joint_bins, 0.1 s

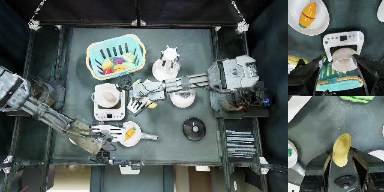R joints 4 24 -3 -4 75 41, -20 -36 80, 8 -11 -99, 81 -58 13, 30. L joints -31 15 1 16 84 56, -137 110 142, 33 1 -94, 2 100 2, 58. Camera -197 -25 908, 23 -1 -97, 0 -100 1

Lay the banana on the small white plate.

128 129 126 132 131 142 0 127 135 119 128 130 130 247
